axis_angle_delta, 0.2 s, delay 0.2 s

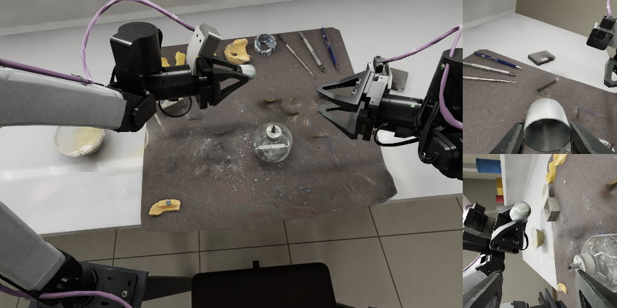R 358 -92 150, 33 91 -25, -2 -26 -97, 54. L 408 69 145, 41 -88 -22, -85 -46 26, 33. Camera 58 4 556, 40 12 -91, 14 -99 -7

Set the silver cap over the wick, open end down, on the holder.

right position: 2.8 1.8 1.7; rotation: 0.55 0.81 -0.21 16.7; gripper: 5.4
left position: -0.4 -3.8 1.1; rotation: -0.87 -0.49 0.01 11.9; gripper: 3.0
